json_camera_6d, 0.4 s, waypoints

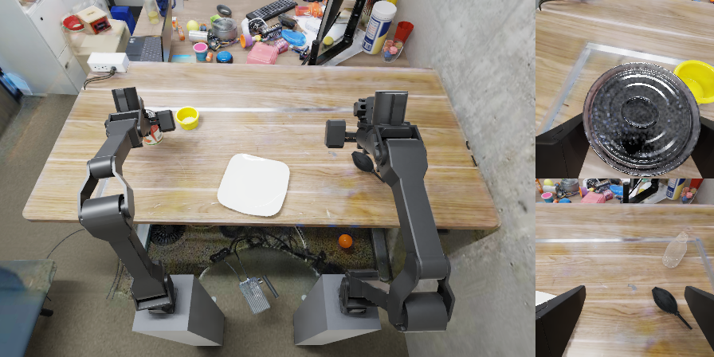R 222 -123 747, -2 -35 94, 100 1 2, 86. L -381 -172 945, -20 -26 95, 97 -20 15, 63. Camera 862, 2 -52 -86
{"right": {"position": [0.222, -0.123, 0.747], "rotation": [0.017, -0.936, -0.351, 1.000, 0.009, 0.025], "gripper": 0.086}, "left": {"position": [-0.381, -0.172, 0.945], "rotation": [-0.155, -0.944, -0.291, 0.968, -0.204, 0.146], "gripper": 0.063}}

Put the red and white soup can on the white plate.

{"right": {"position": [0.222, -0.123, 0.747], "rotation": [0.017, -0.936, -0.352, 1.000, 0.009, 0.025], "gripper": 0.086}, "left": {"position": [-0.236, -0.144, 0.945], "rotation": [0.049, -0.959, -0.281, 0.999, 0.052, -0.005], "gripper": 0.022}}
